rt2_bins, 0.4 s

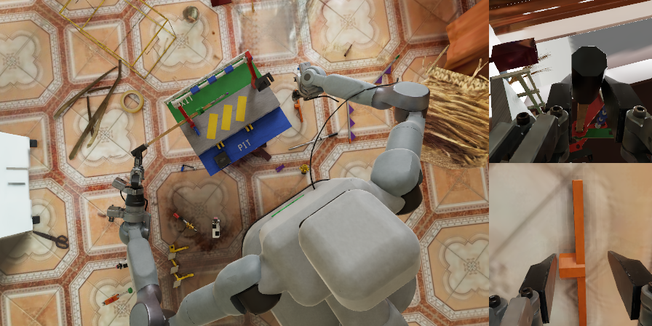R 391 -330 46, -2 1 -100, -39 -92 -1, 42. L 508 338 415, 74 -65 20, -26 0 96, 22. Camera 223 91 1533, 4 -3 -100, -56 -83 0

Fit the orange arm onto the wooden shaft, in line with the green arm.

0 129 128 115 128 128 128 149 128 128 128 128 128 128 255
